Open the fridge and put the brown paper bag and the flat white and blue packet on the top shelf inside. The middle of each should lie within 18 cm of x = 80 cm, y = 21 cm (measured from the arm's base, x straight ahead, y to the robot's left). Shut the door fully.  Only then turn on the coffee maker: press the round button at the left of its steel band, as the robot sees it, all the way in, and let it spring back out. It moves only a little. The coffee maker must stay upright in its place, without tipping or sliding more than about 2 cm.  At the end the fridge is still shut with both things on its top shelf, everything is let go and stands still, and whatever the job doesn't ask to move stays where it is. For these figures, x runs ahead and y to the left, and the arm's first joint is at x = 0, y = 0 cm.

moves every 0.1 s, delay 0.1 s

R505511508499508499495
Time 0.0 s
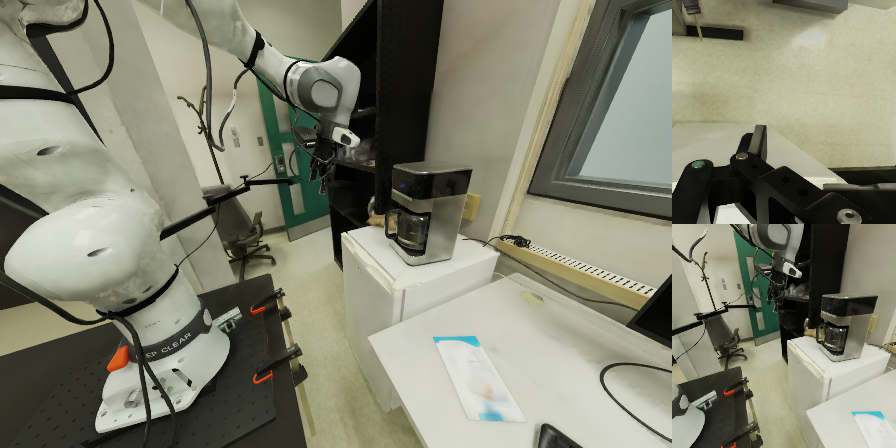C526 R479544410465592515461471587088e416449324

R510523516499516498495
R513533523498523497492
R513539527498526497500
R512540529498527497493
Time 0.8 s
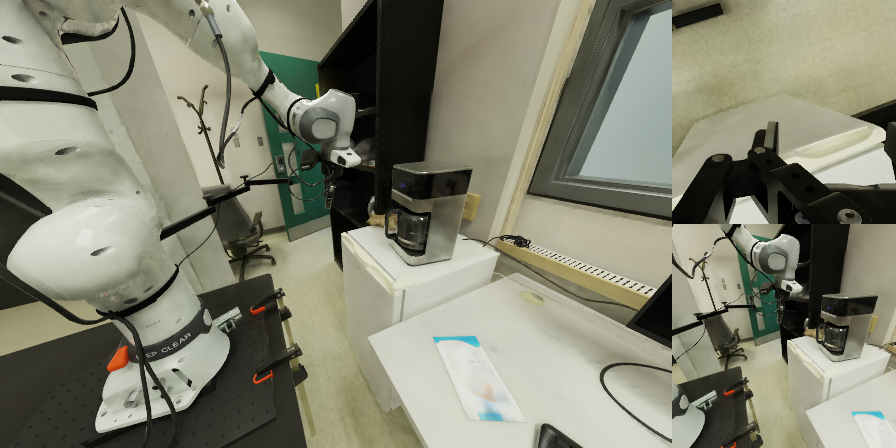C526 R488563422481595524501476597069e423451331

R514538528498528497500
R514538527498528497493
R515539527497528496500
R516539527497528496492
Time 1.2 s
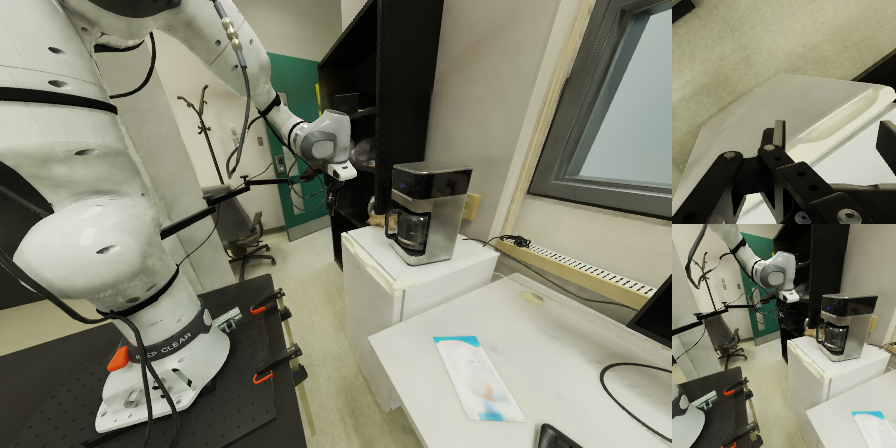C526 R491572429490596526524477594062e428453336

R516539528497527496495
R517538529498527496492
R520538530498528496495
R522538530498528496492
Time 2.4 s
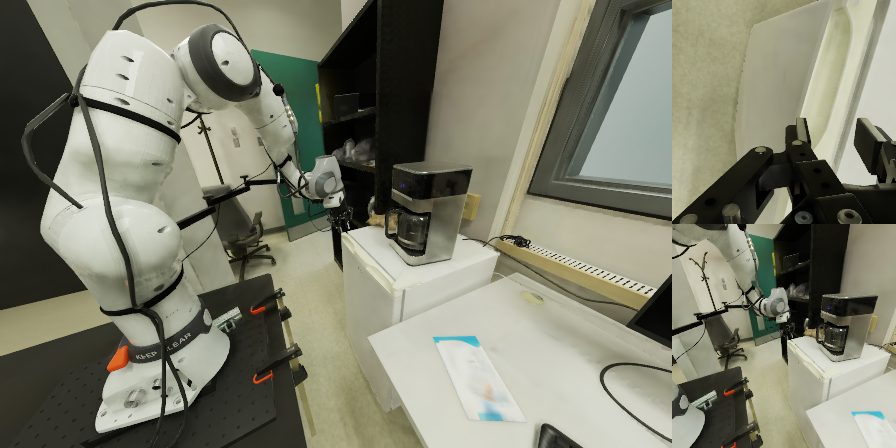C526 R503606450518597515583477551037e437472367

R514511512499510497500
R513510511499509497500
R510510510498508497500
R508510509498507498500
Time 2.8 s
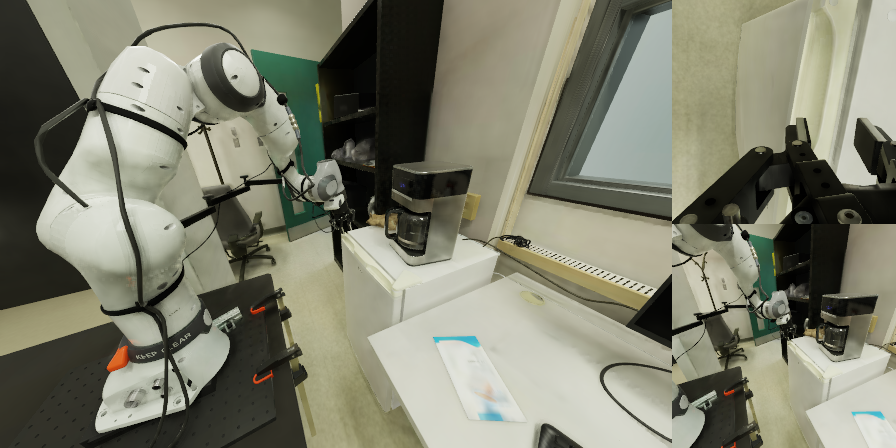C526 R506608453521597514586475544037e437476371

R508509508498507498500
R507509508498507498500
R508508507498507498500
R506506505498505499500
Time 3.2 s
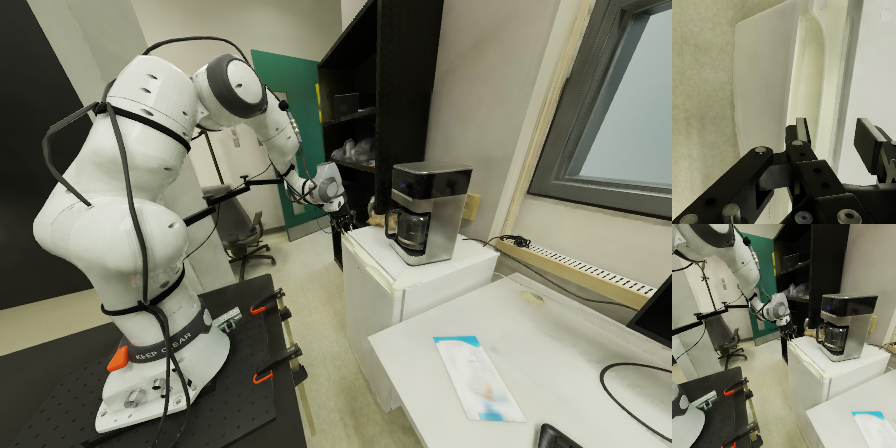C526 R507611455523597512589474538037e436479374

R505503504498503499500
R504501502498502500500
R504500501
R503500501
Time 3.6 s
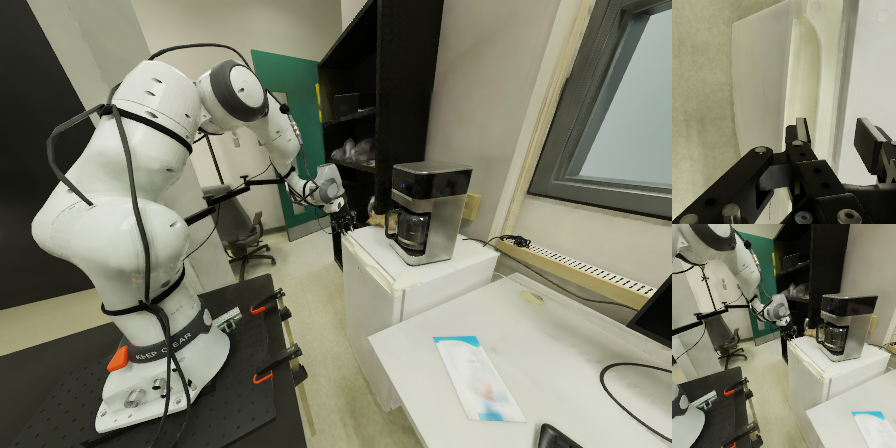C526 R508612456524596511589474537037e436481375

R503500501
R502500501
hold
hold
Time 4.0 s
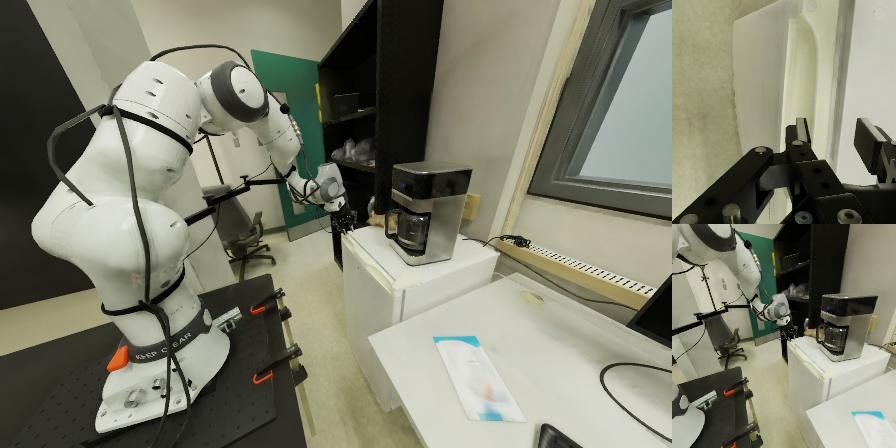C526 R508612456524597510590474536037e436481375

hold
hold
hold
hold
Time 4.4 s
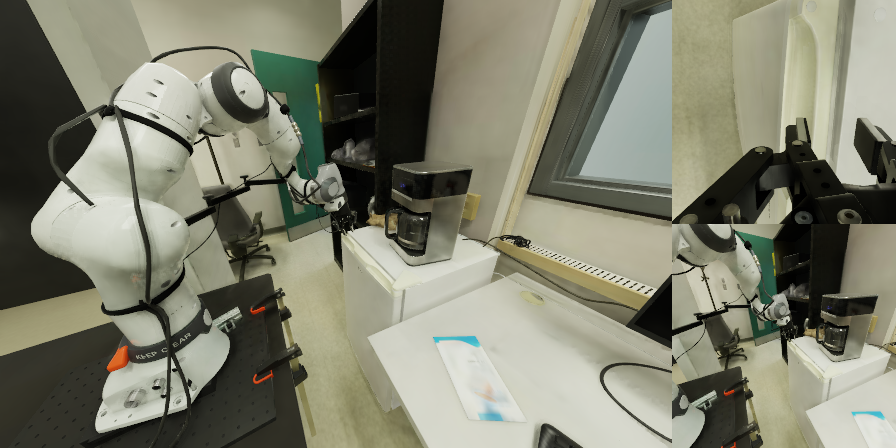C526 R509612456524597509590474536037e436482376

hold
R502513502
R505527505500501500500
R505532506
R506532507
R505525507
R505517507
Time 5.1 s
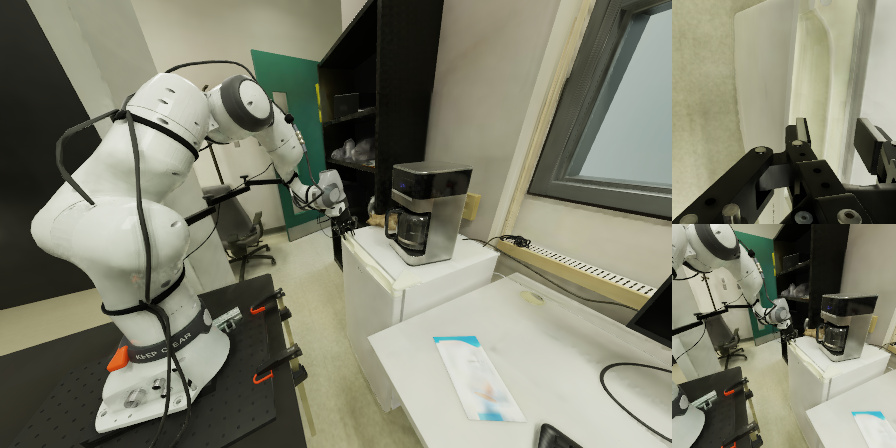C526 R509620456524597507590475536037e437486379

R504511506503501500500
R503507506503501500500
R502505505503501500500
R502504504503501500500
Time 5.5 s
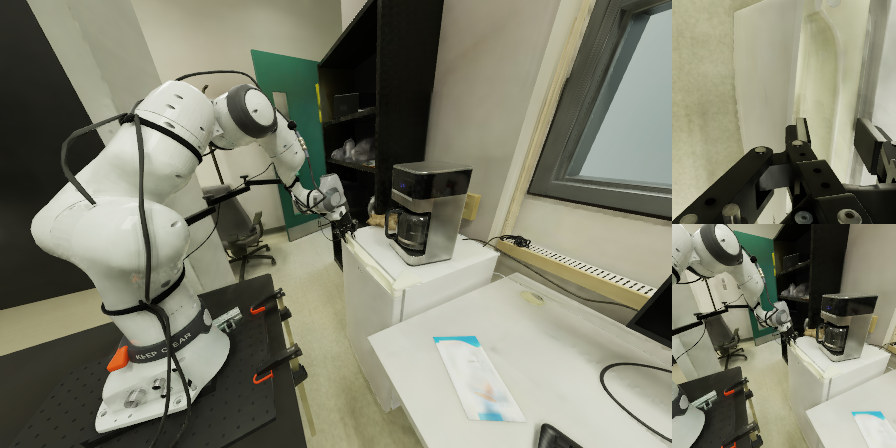C526 R510624456524597507590475536037e438490381

R499503503503500500500
R497502502503500500500
R489502499503498500500
R482502496503496500500
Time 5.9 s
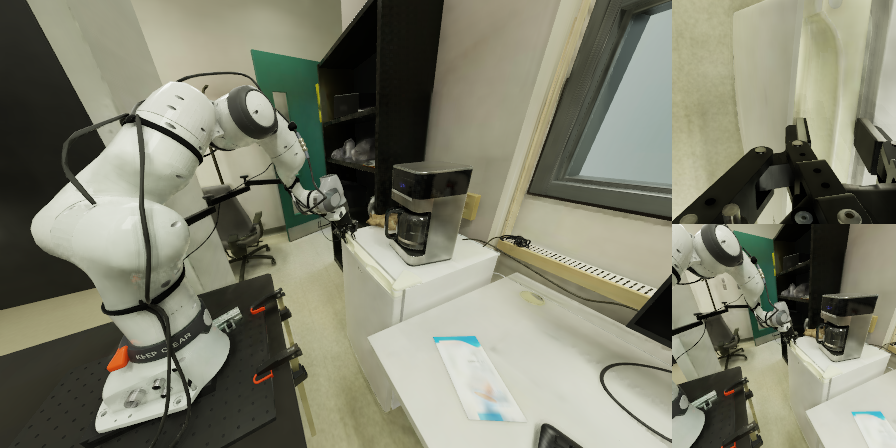C526 R509624457524597507590475536037e438490381

R470501488502492501500
R459499480501488503500
R461497479501488503500
R456493474500486505500
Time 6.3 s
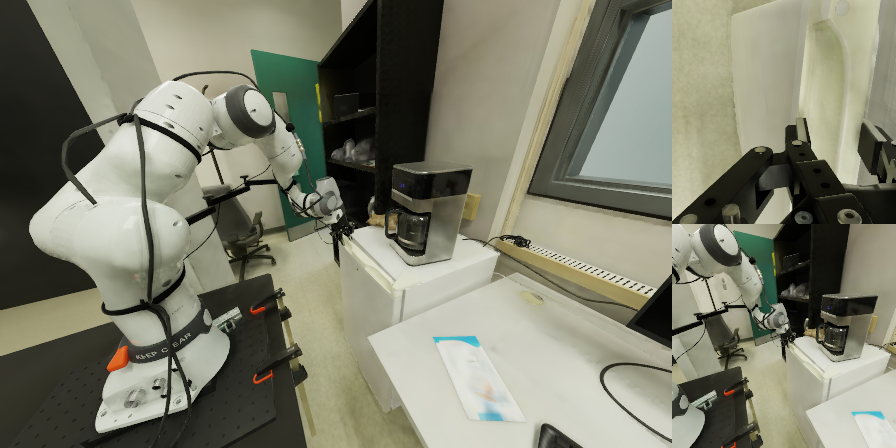C526 R504626455524597509588474541037e437489381

R452493471499485506500
R450492468499484506500
R449492464499483506500
R450491461499482506500
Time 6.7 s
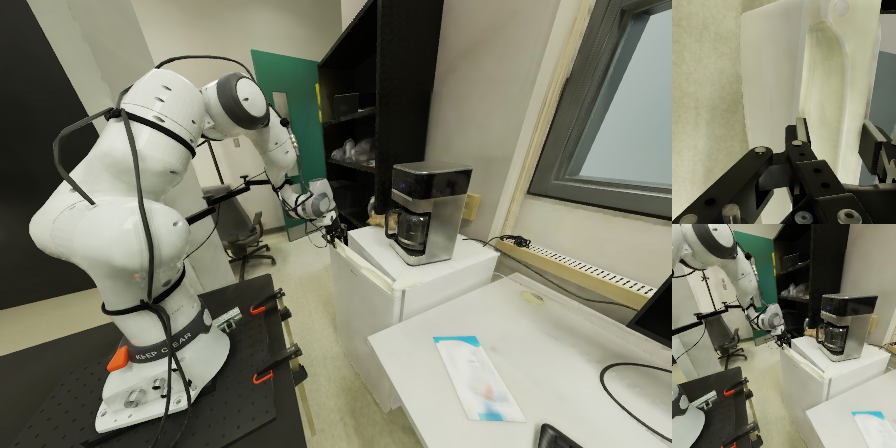C526 R493627450520598509583479552037e435483378

R451491459499482506500
R463490467500486505500
R465490465500486504500
R465489464500485504500
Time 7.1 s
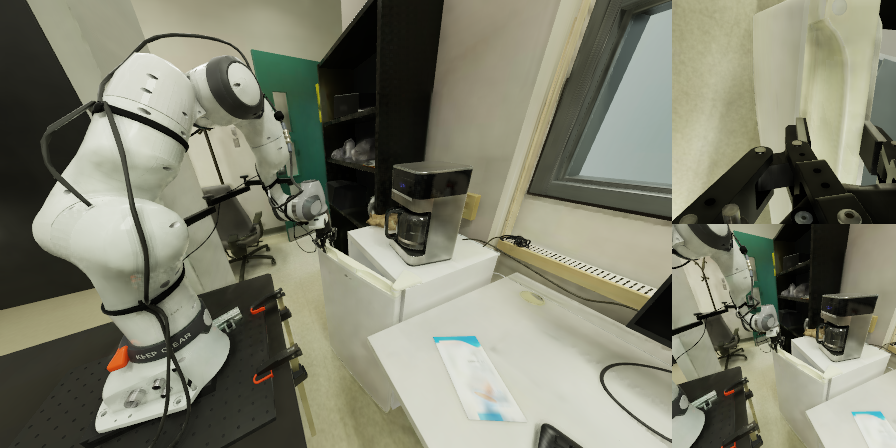C526 R482627442514599508575484564037e434477373

R462489460500483504500
R469489467500487503500
R469489464500486503500
R469488462500485503500
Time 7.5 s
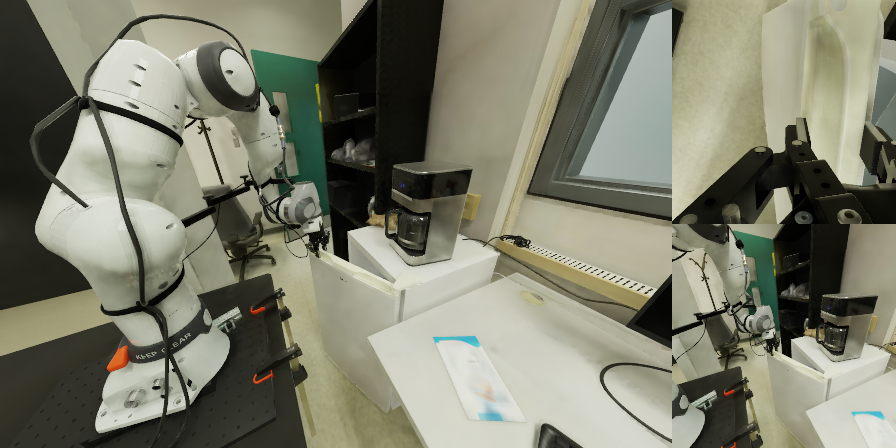C526 R474627433510599507567488573037e434473369

R466488458500483503500
R473488465500487503500
R473488462500487503500
R474487460500485502500
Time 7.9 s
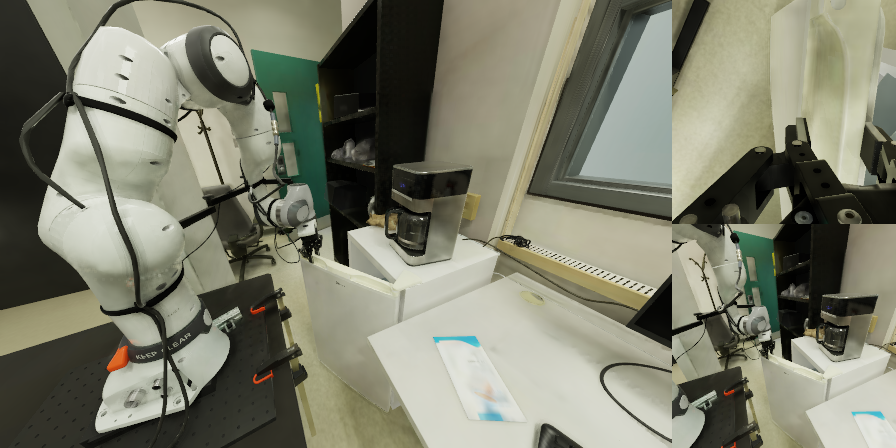C526 R466627424506600505558492581037e433469365

R474487457500484502500
R473487452500483502500
R474487450499483502500
R478487455500485502500
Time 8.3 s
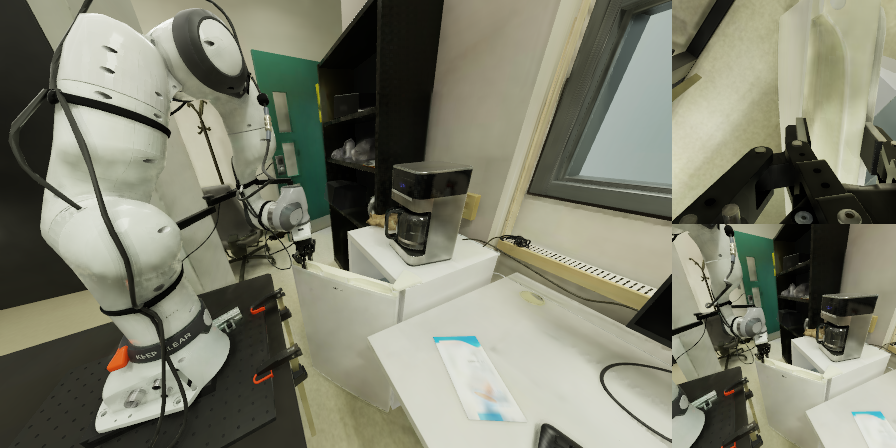C526 R459627414503600503547496588037e433466361

R481487459500486502500
R485487465501488501500
R487487470501489501500
R489488475502490500500
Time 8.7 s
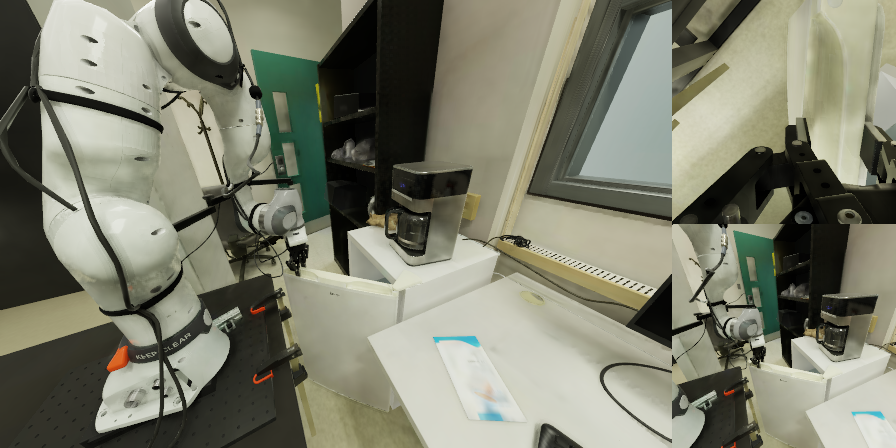C526 R454626402501600500536500593037e432463357

R490488479502492500500
R492489482502493500500
R494489484502493500500
R495489485502494500500
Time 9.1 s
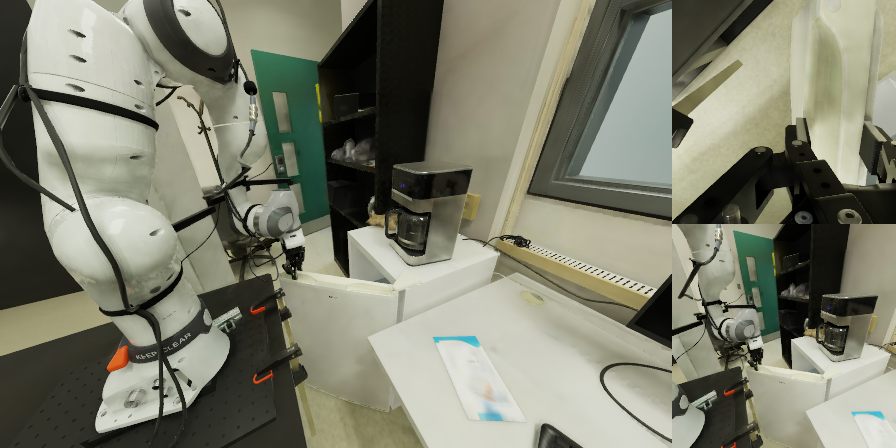C526 R452626398500600499531501595037e432462355

R496490486502494500500
R496490486502494500500
R496490488503495500500
R497490491503496500500
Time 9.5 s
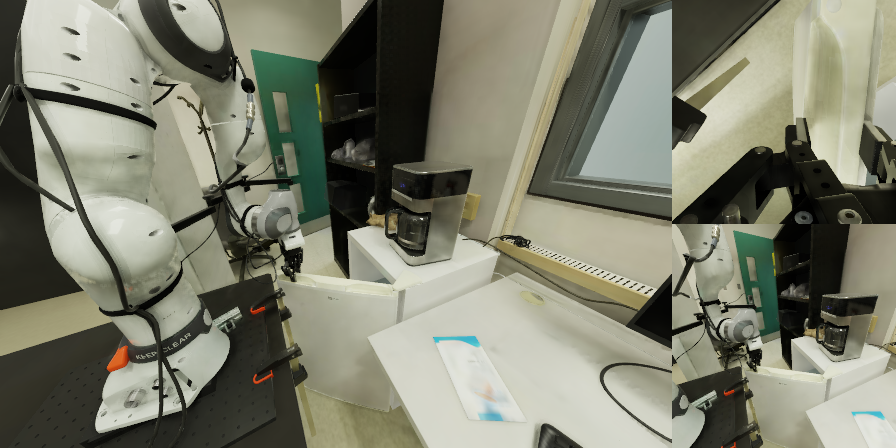C526 R451626395500600498528502596037e432461354

R498490493503496499500
R498490495503497499500
R498490496503497499500
R498491496503497499500
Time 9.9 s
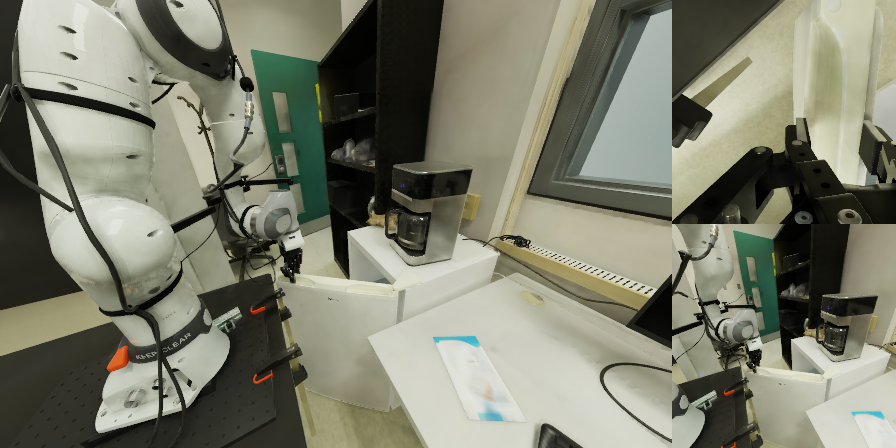C526 R451625394500600498527502596037e431460353

R499492496502498500500
R499494496
R500496498
hold
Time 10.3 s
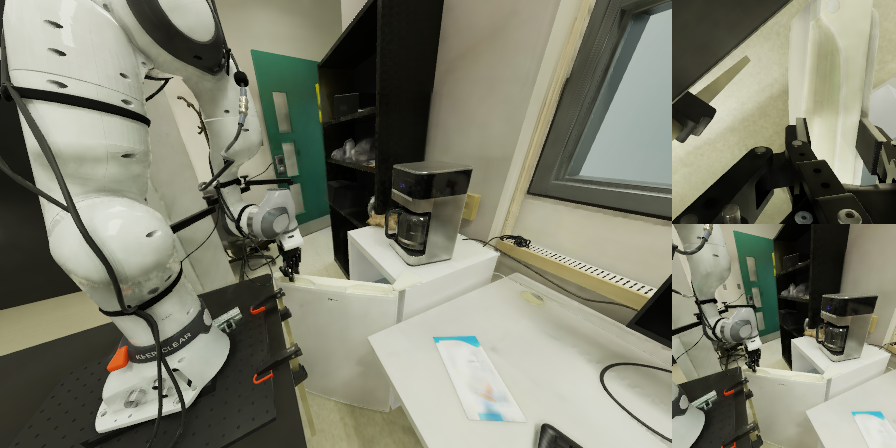C526 R451623393500600500525500597037e431459351

hold
R499502502
R499502502
R500502501
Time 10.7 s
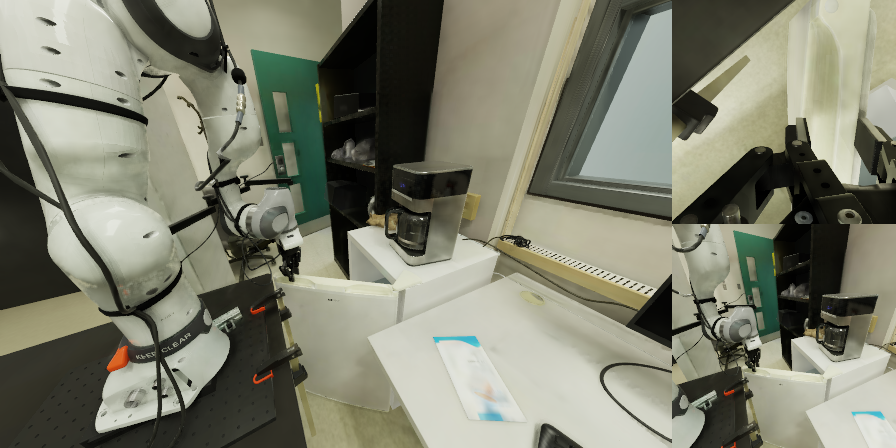C526 R451623393500600500524500597037e430458350

R500502501
R500502501
R500502501
R500502501
R500502501
R511486497500500500500
R521470494500499499500
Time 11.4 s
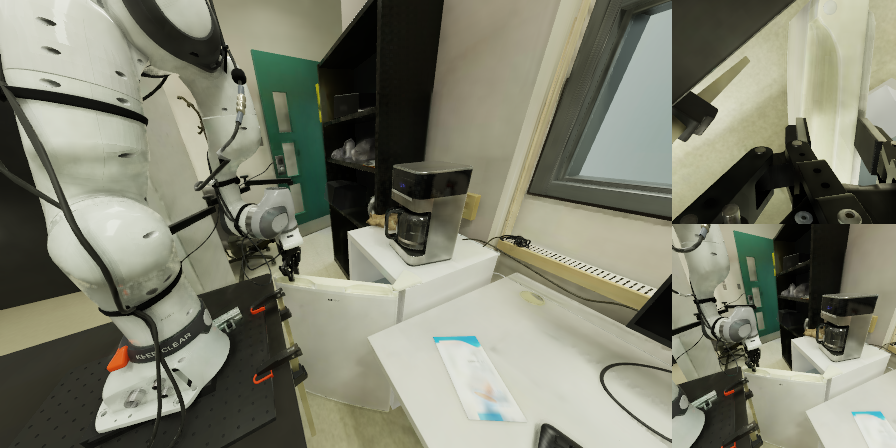C526 R451623393500600500525500597037e430458349

R534468488500498498505
R544470483500498497505
R546477479500497497500
R533486483499498498500
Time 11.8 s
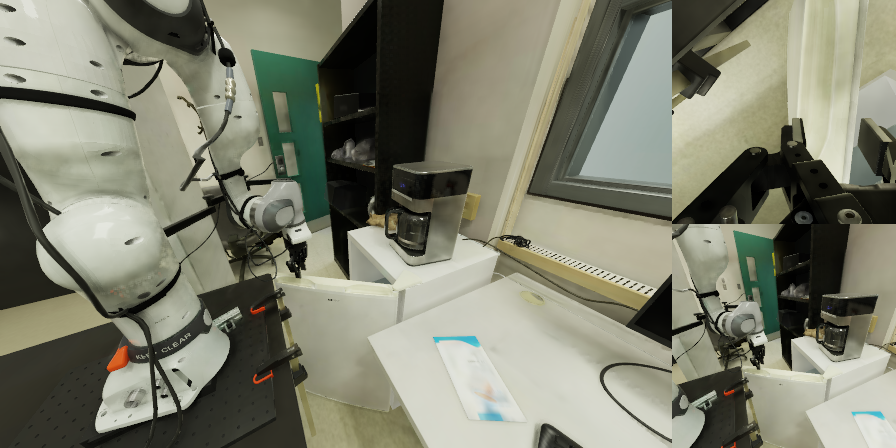C526 R462616389501600500524500597042e430455342

R533490483499497498507
R535491484499497498507
R542490482499497497500
R535491484499497497500
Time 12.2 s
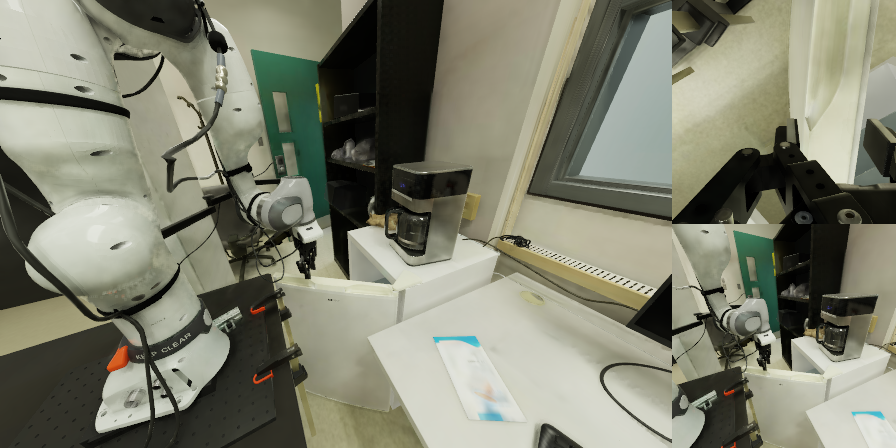C526 R470614385502600500522500597049e431454339

R537492483499497497506
R538492481499496498506
R543493479499496498500
R535494482499497498500
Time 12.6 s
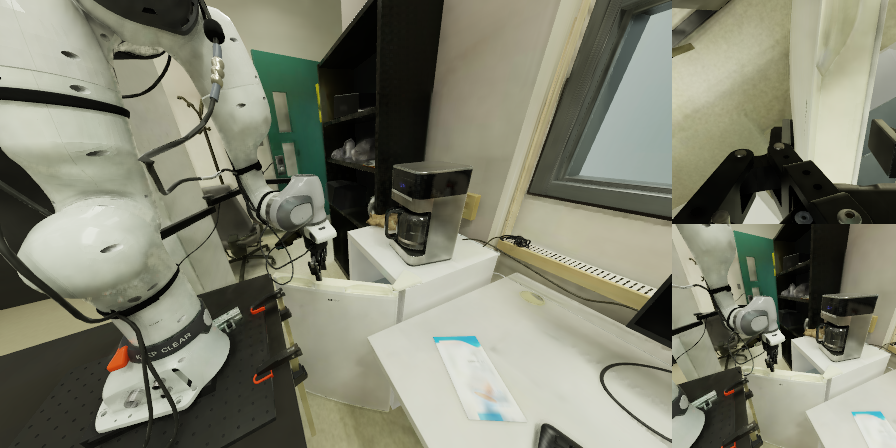C526 R482612380504600500520499598055e433454336

R537496481499498498500
R537498481499497498500
R542499479499497499500
R535500483499497499500
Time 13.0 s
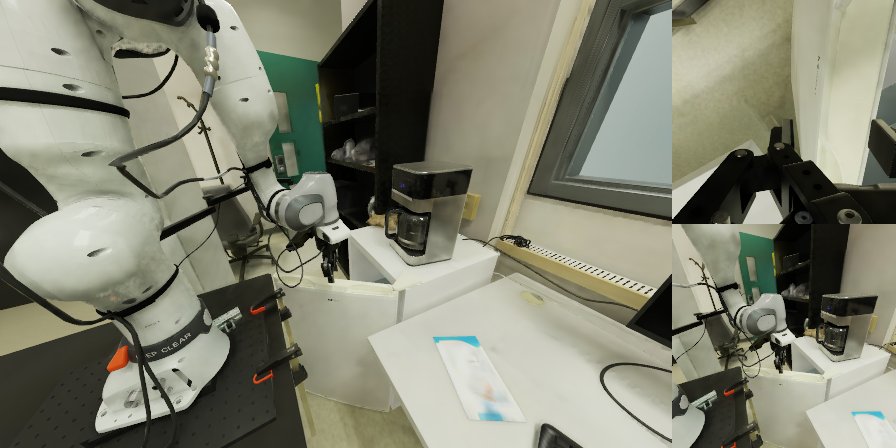C526 R491611375505600500519499598055e435454334

R537502482499498499508
R538503481499498500508
R542503479499498500506
R535503483
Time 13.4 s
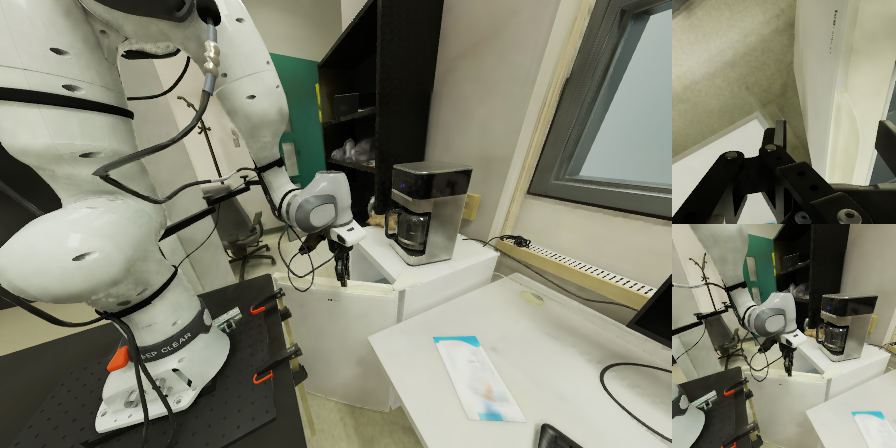C526 R502610369506600500517499598063e439456333

R537503482499498500500
R538503481499497500500
R543503479499497499500
R535503483
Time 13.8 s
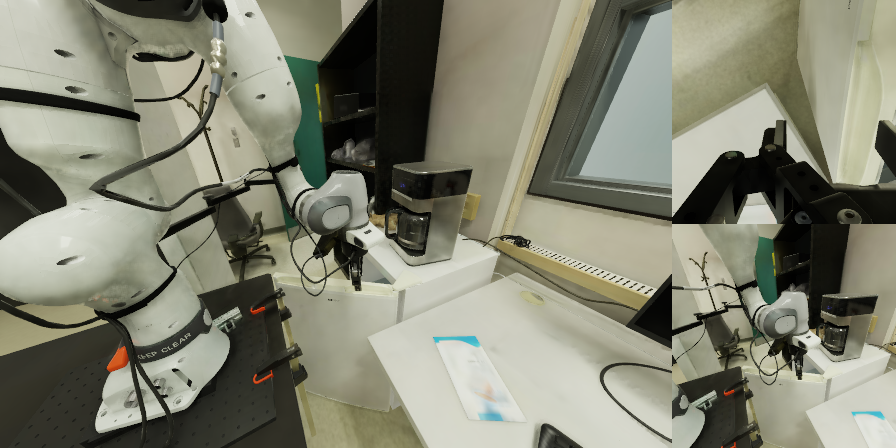C526 R511609364507600500516499599063e443457332

R537504482499498500509
R538504481499498500509
R544503479499498500506
R536503483
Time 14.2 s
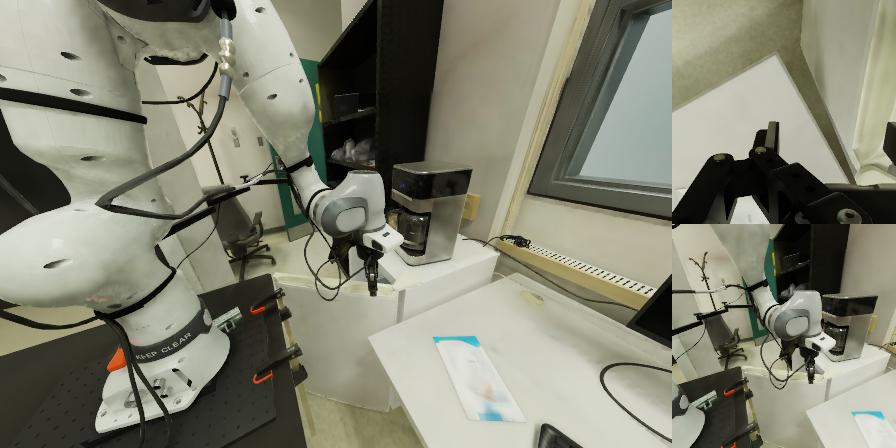C526 R521609359508600500515499599072e447459330

R537504482
R539504481499498500500
R543504479
R536504482
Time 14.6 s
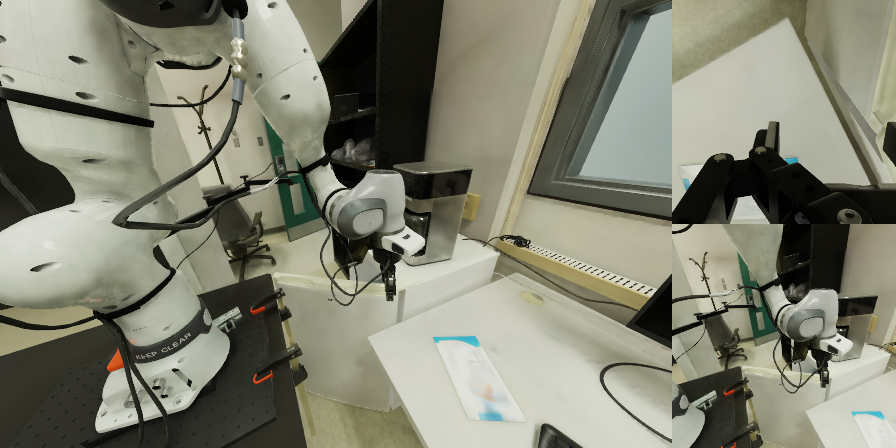C526 R532609353508600500514499599072e451461329

R537505481499498499508
R539505481499497499508
R544504479499497499506
R536504482
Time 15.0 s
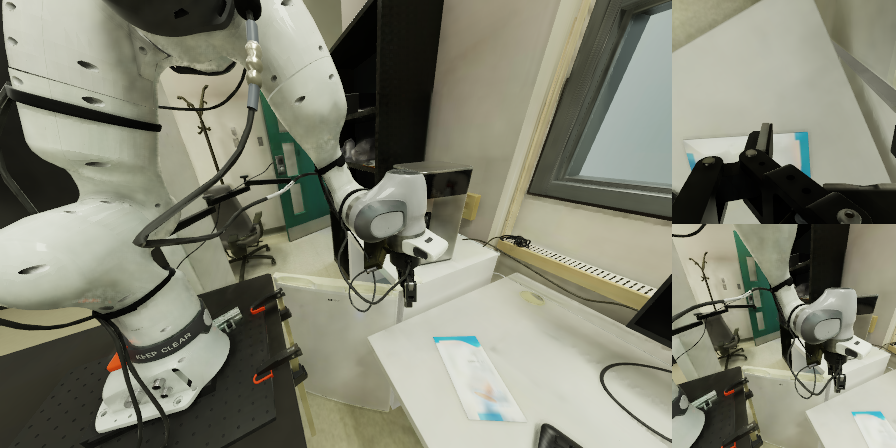C526 R543608347509600500512499599080e457464327

R538505481
R540506481
R545506479499498500500
R536506484
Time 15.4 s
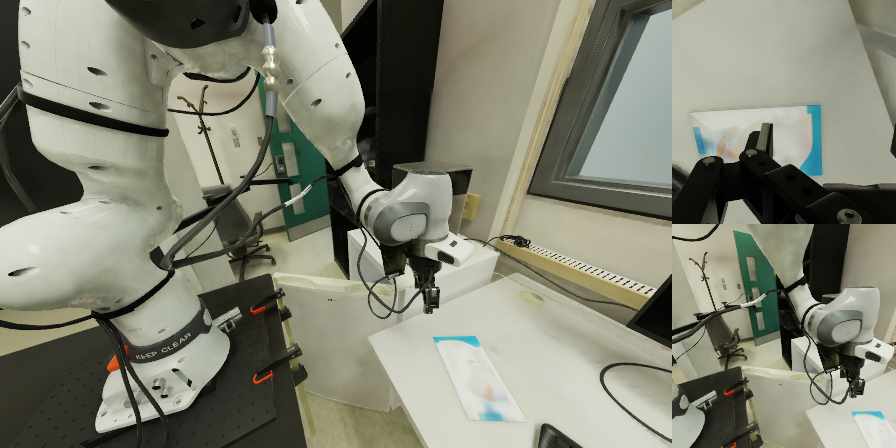C526 R553608341510600500511499599080e461468325

R538510484498498499508
R540514485498498499508
R543517484498498498505
R547523483498498497500
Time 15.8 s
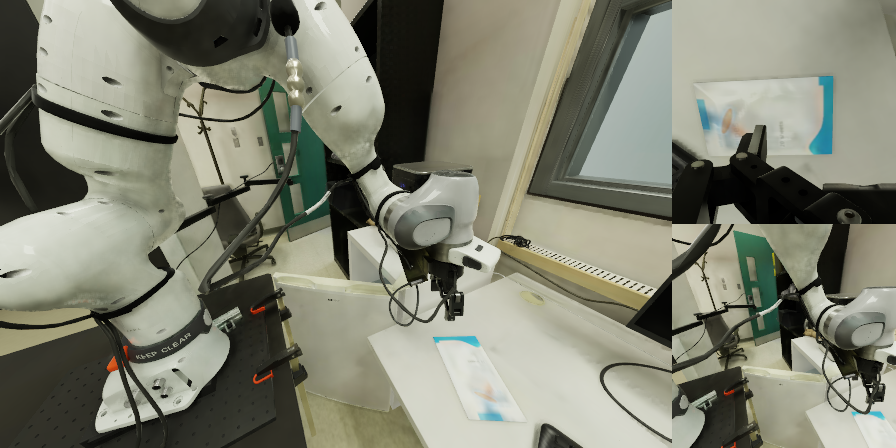C526 R562609338511599500510499599088e466472324

R548528484498498497500
R547532485498498496500
R547536488498498495500
R547539490498498494500
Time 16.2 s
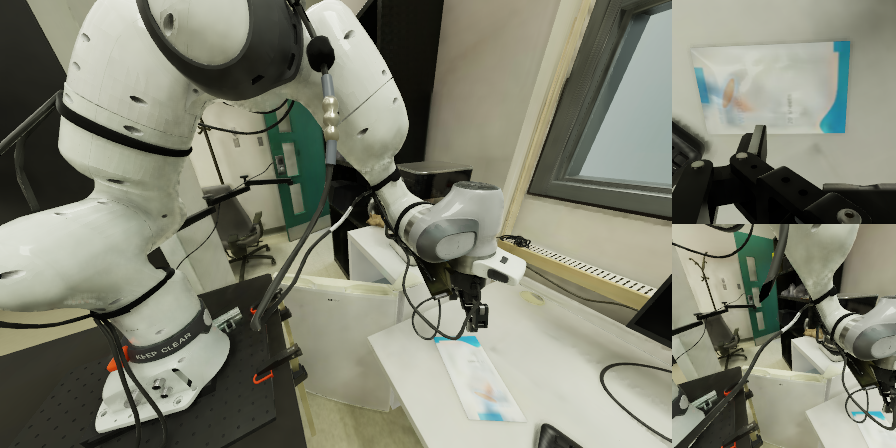C526 R573615333513599500509499600088e473480323

R548541492498498494500
R538533494498498495500
R539533494498498494500
R540533493498499493500
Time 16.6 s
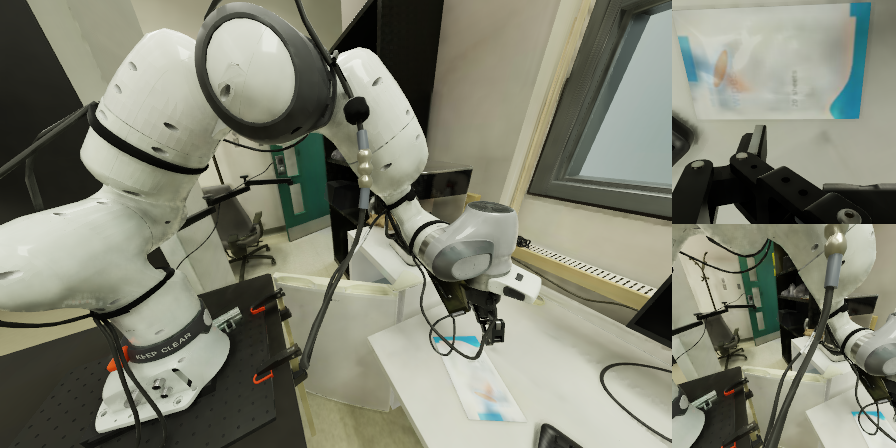C526 R583624332516599500509499600088e480491323

R542534492498499493500
R536530493498498494500
R534528494498498494500
R531525495498498494500
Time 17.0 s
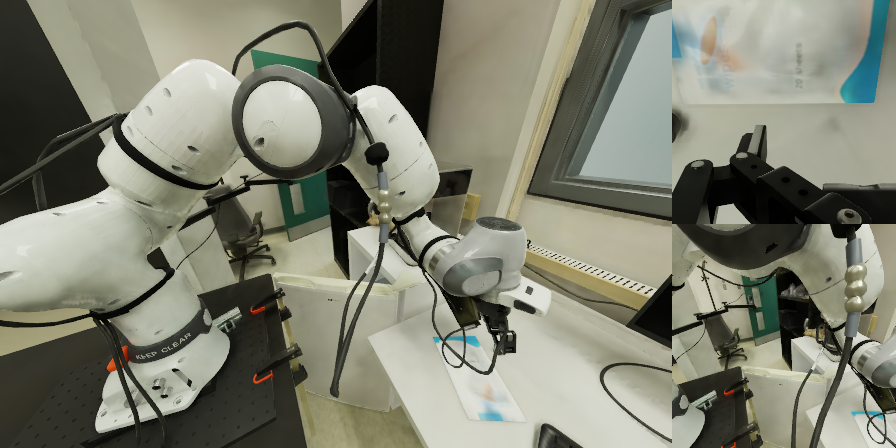C526 R591632330520598500509498600088e485500322

R529522496498498494500
R526520496498498495500
R523518496498498495500
R520515496497498496500
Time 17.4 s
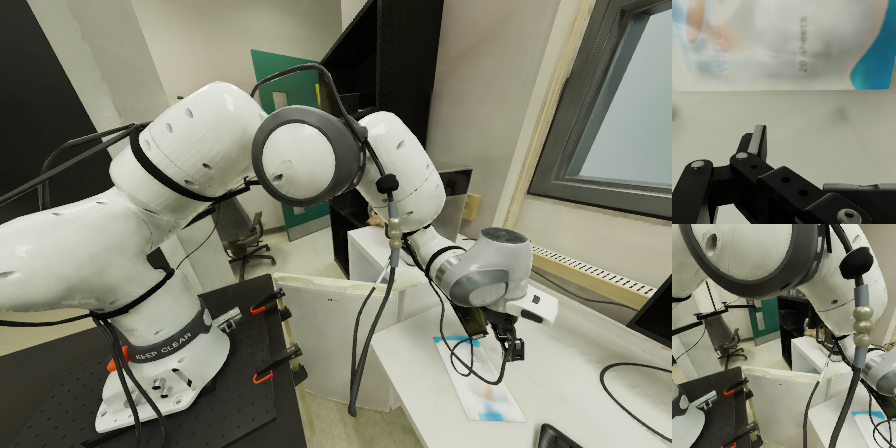C526 R597637329523597500509498600088e488509322

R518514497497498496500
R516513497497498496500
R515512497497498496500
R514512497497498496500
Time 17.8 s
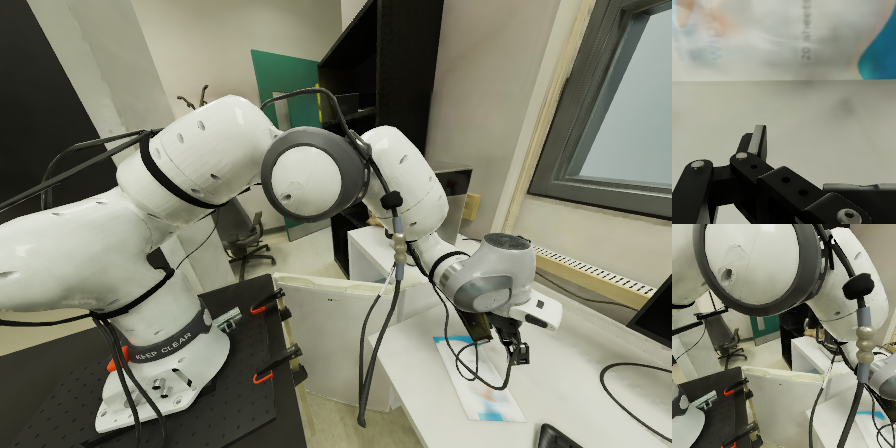C526 R600640329524597500509498600088e489513322

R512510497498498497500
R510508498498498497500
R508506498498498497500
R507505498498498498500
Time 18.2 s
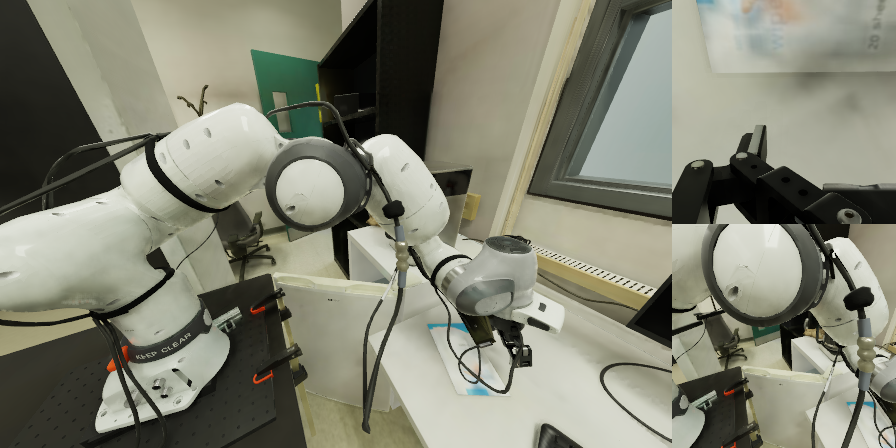C526 R602641329525597500509498600088e489515322

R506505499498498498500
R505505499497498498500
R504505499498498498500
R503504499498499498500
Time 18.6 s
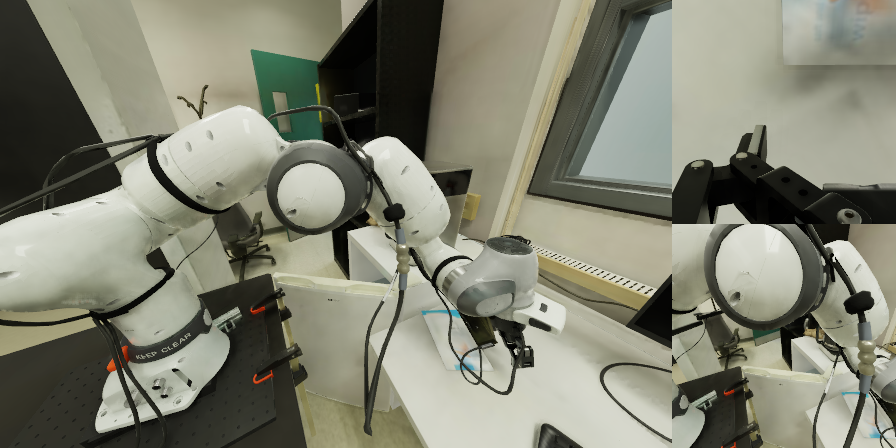C526 R603642328526597499508498600088e489516322

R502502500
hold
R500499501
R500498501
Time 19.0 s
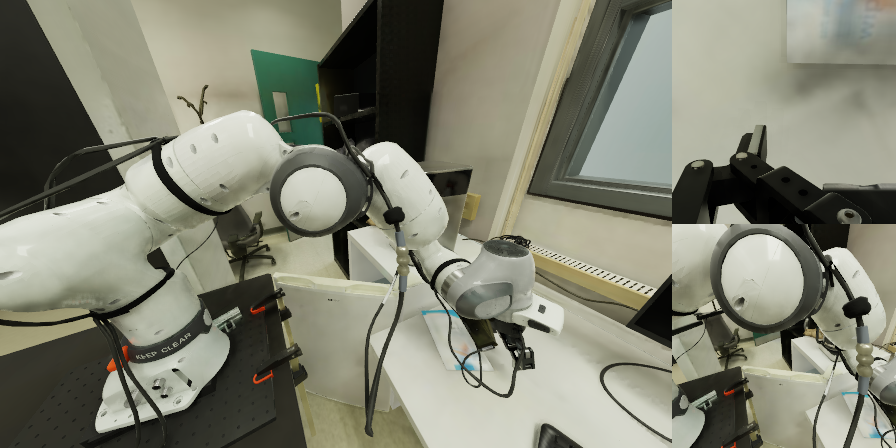C526 R604643328527596498507500600088e490518323

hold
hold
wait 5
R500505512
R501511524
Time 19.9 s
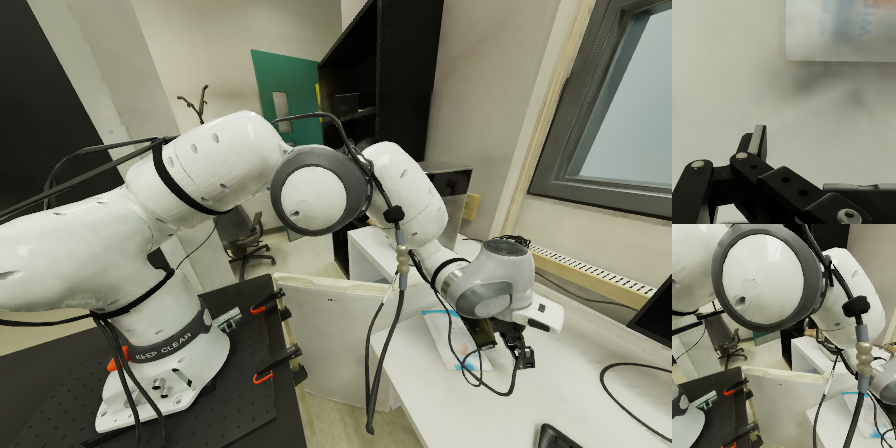C526 R604643328528596498507500600088e490518323

R502516535500499501500
R504519539
R504517530
R506516522
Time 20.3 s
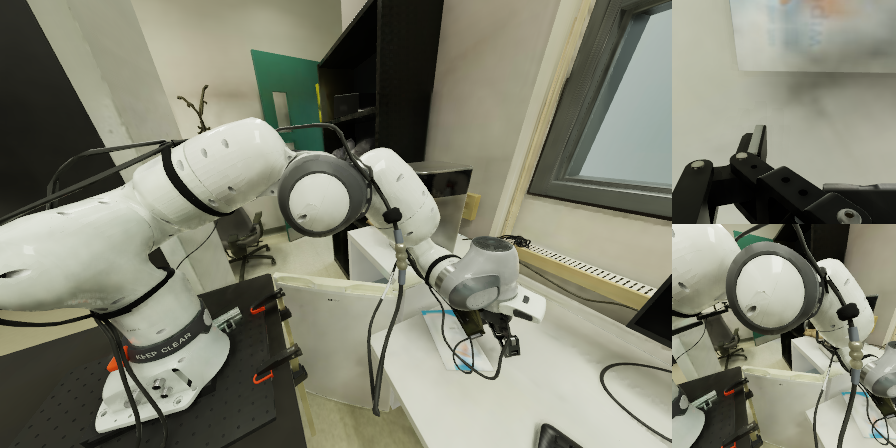C526 R604645338528596499507499600088e489521327

R506514516
R506512513
R505511511
R505510510499499501500
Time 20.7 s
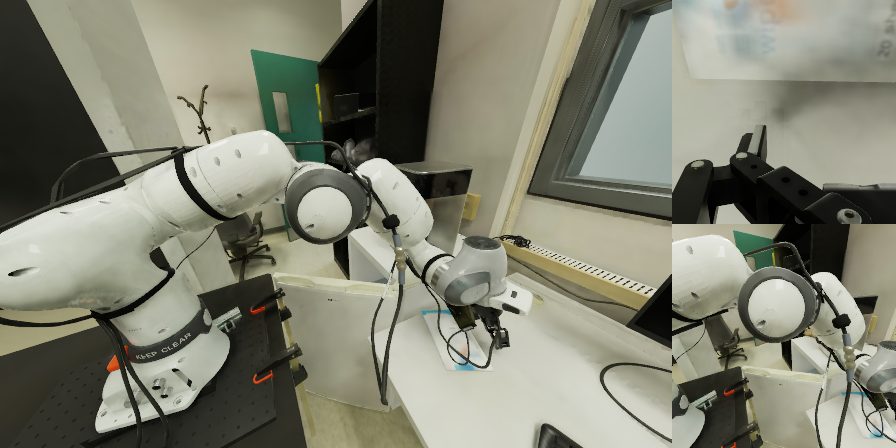C526 R604649345528596499506499600088e489526330

R504508507
R502508503
R501510501
R499511500
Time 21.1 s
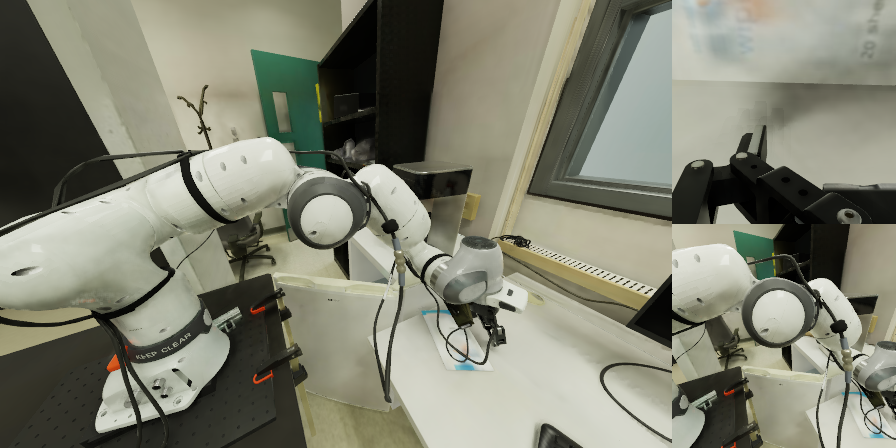C526 R605650347528596499506499600088e489528331

R498513500
R499511500
R500508500
R502505500
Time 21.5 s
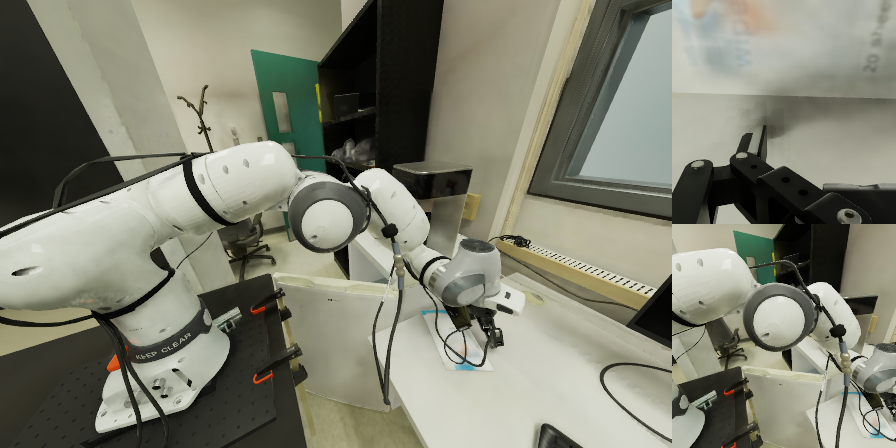C526 R604653347527596499505499600088e489530331

R502503500
R502502499
R501503499
R501503499
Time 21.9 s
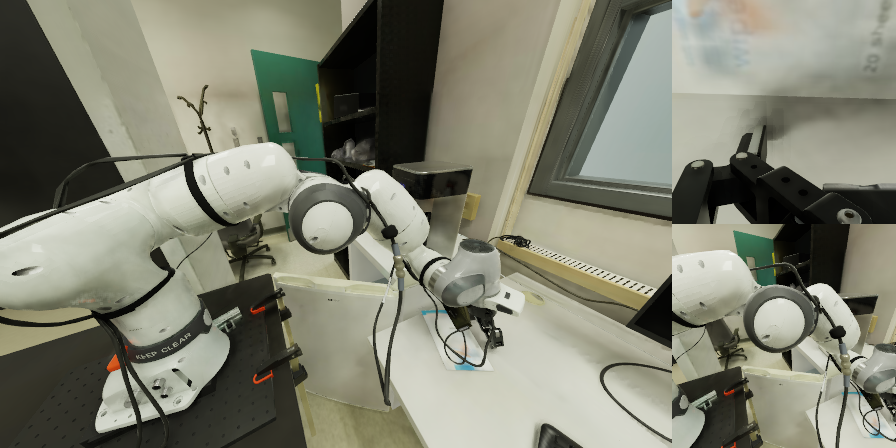C526 R604653347527596499505499600088e489531331

R500503500
hold
hold
hold
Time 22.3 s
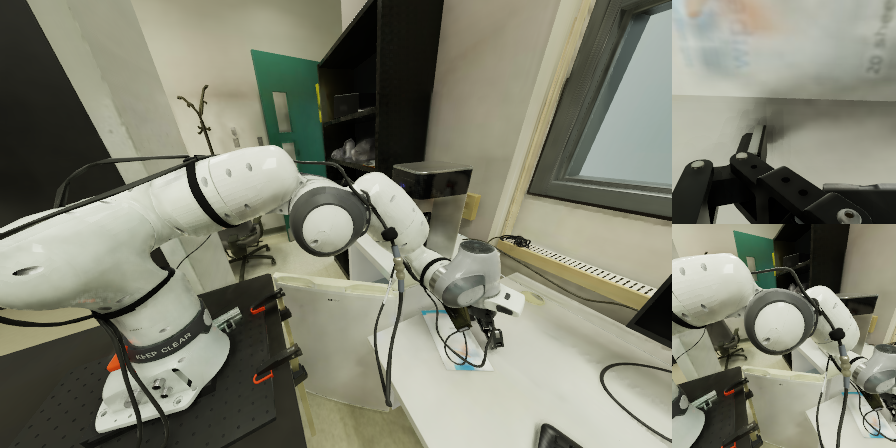C526 R605654347527596499505500600088e489532331

hold
hold
R502500505500492500500
R504500512500484501500
R506501518500476502500
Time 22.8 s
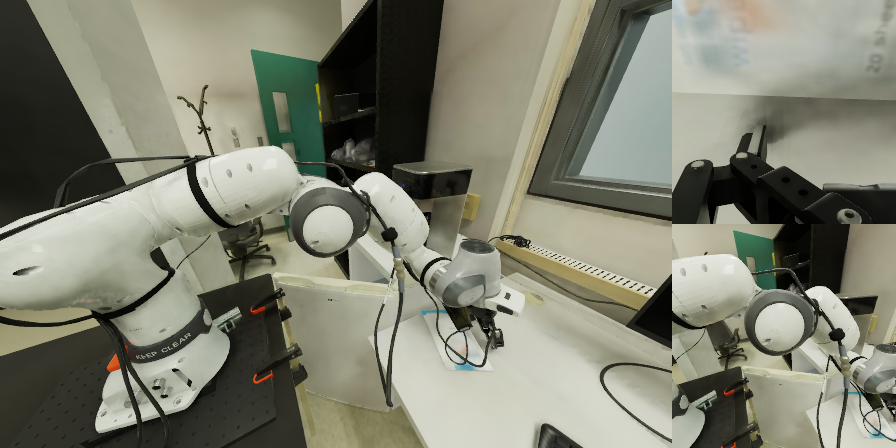C526 R605654347527596499503501600088e489533331

R508501521501472502500
R511501520501470501500
R512502517501470501500
R506502512501473500500
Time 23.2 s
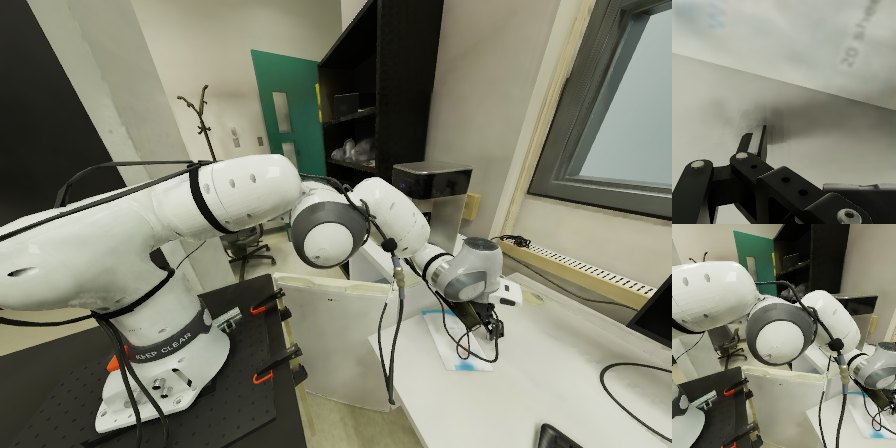C526 R605654354523597505478501598088e489536330

R500502508501477500500
R486501502500479501500
R474500498499479503500
R460500495497479505500
